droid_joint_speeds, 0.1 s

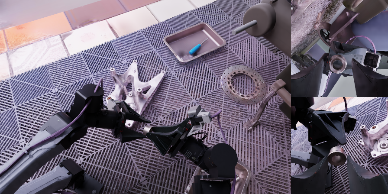R joints 27 75 45 34 -55 36, 242 45 277, 14 99 3, 84 -10 -54, 32. L joints -6 53 46 -27 45 -106, 241 77 265, 50 -77 -40, 72 12 68, 48. Camera 76 -23 804, 43 25 -87, 50 -86 0

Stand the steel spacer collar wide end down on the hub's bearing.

[-0.01, 0.03, 0.02, -0.09, 0.00, -0.07, 1.00, 0.00, 0.00, 0.00, 0.00, 0.00, 0.00, 0.45]
